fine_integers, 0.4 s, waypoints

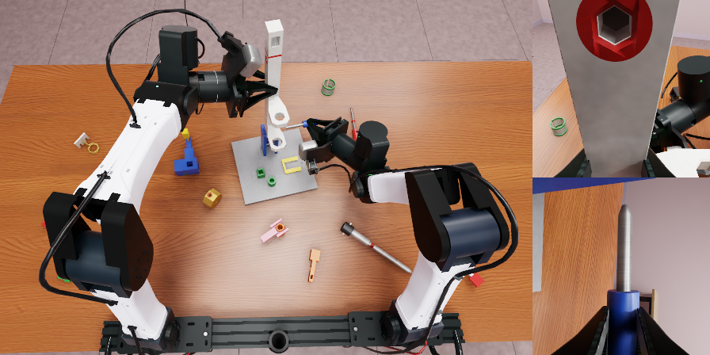R 478 -94 110, 74 62 -24, 26 6 96, 17. L 457 15 292, 21 -94 -26, -97 -22 1, 24. Camera 58 35 795, 37 -1 -93, -2 -100 1
47816,-9435,11018,10402,19085,15785,1661,45722,1504,29191,15925,-12544,12045,2384

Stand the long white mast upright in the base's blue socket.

47827,-9436,11066,10457,19089,15787,0,46033,1667,26649,16607,-12253,11670,0
